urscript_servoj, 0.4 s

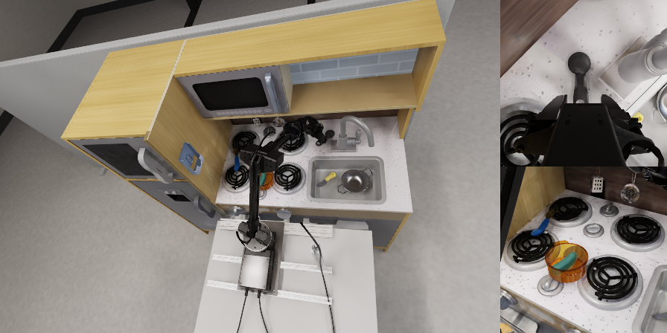R joints -19 33 -2 -13 40 34, 408 -171 113, 27 -27 -92, -70 -71 0, 42. Camera -198 -251 988, 45 32 -83, 16 -95 -28
servoj([-0.3328, 0.5700, -0.0262, -0.2210, 0.6901, 0.5866])
rq_move(64)

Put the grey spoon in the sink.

servoj([-0.3430, 0.6097, -0.0472, -0.2322, 0.6530, 0.5884])
rq_move(62)
